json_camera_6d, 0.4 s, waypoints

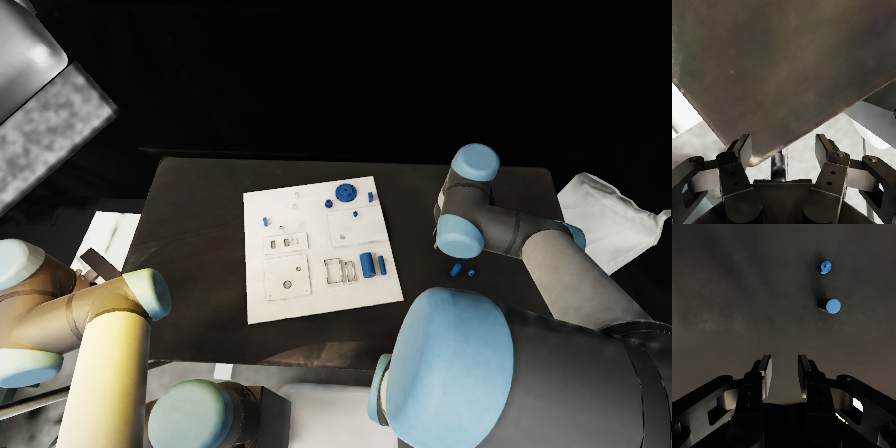R 251 34 892, 2 50 87, -5 87 -49, 25. L -452 196 761, 2 49 87, 80 51 -30, 58. Camera 894, -2 -49 -87
{"right": {"position": [0.251, 0.034, 0.892], "rotation": [0.999, 0.033, -0.040, -0.048, 0.868, -0.494], "gripper": 0.025}, "left": {"position": [-0.452, 0.196, 0.761], "rotation": [0.594, -0.707, 0.384, 0.804, 0.510, -0.304], "gripper": 0.058}}

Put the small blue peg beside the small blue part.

{"right": {"position": [0.069, -0.051, 0.952], "rotation": [0.995, 0.079, -0.067, -0.102, 0.865, -0.492], "gripper": 0.031}, "left": {"position": [-0.452, 0.196, 0.761], "rotation": [0.594, -0.706, 0.385, 0.804, 0.510, -0.306], "gripper": 0.058}}
